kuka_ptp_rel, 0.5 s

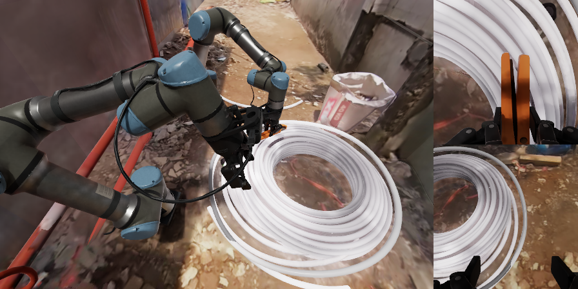R joints -72 -54 -111 -77 83 15, 380 -488 581, 50 2 -86, 3 -100 -1, 88. L joints -120 -109 -96 -63 91 106, 450 26 289, 0 0 -100, -69 72 0, 35. Camera 372 -802 998, -17 68 -71, 97 24 0

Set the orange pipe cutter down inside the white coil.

L: PTP_REL {A1 1.70, A2 -18.33, A3 28.15, A4 -9.42, A5 -0.43, A6 17.57}
L: GRIP(25.5)
